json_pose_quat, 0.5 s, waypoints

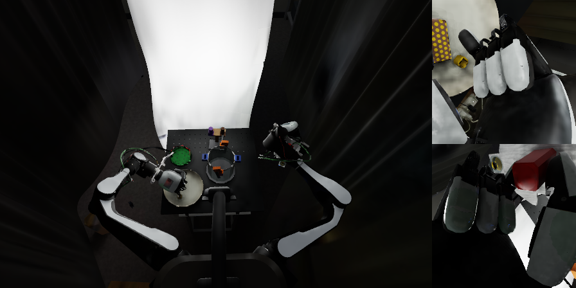R 448 -335 212, -6 -4 -100, -88 48 3, 26, tips 39 97 69, 43 48 76, 23 76 1, 39 72 -12, 53 71 -25. L 380 180 59, 14 -10 -99, -64 -77 -1, 33, tips 33 -103 77, 36 -47 83, 15 -76 10, 30 -76 -4, 44 -76 -15. Camera -127 35 1157, 54 -3 -84, -4 -100 1
{"right": {"position": [0.448, -0.335, 0.212], "rotation": [0.035, 0.510, -0.860, 0.003], "gripper": 0.026, "thumb": [0.039, 0.097, 0.069], "index": [0.043, 0.048, 0.076], "middle": [0.023, 0.076, 0.001], "ring": [0.039, 0.072, -0.012], "little": [0.053, 0.071, -0.025]}, "left": {"position": [0.380, 0.180, 0.059], "rotation": [0.024, 0.936, -0.342, 0.082], "gripper": 0.033, "thumb": [0.033, -0.103, 0.077], "index": [0.036, -0.047, 0.083], "middle": [0.015, -0.076, 0.010], "ring": [0.030, -0.076, -0.004], "little": [0.044, -0.076, -0.015]}}

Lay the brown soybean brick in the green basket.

{"right": {"position": [0.451, -0.336, 0.214], "rotation": [0.028, 0.515, -0.857, 0.007], "gripper": 0.000, "thumb": [0.040, 0.097, 0.068]}, "left": {"position": [0.379, 0.181, 0.056], "rotation": [0.022, 0.936, -0.342, 0.078], "gripper": 0.040, "index": [0.036, -0.048, 0.083], "ring": [0.031, -0.076, -0.004]}}
